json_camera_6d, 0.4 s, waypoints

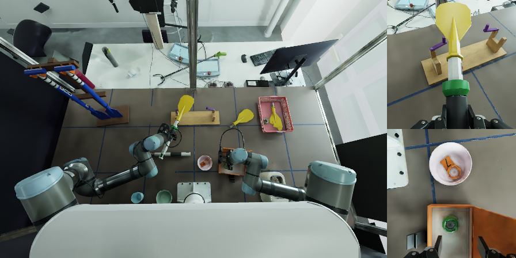R 255 237 1106, 1 31 95, 12 -94 31, 61. L -160 30 1106, 23 -16 96, 92 35 -16, 37. Camera 1276, -1 -32 -95
{"right": {"position": [0.255, 0.237, 1.106], "rotation": [-0.993, -0.109, 0.044, 0.118, -0.943, 0.312], "gripper": 0.061}, "left": {"position": [-0.160, 0.030, 1.106], "rotation": [0.307, -0.923, -0.231, 0.924, 0.348, -0.160], "gripper": 0.037}}

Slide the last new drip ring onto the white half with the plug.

{"right": {"position": [0.268, 0.278, 1.157], "rotation": [-0.992, -0.114, 0.047, 0.123, -0.942, 0.311], "gripper": 0.063}, "left": {"position": [-0.208, 0.031, 1.113], "rotation": [-0.333, -0.924, -0.190, 0.937, -0.347, 0.046], "gripper": 0.000}}
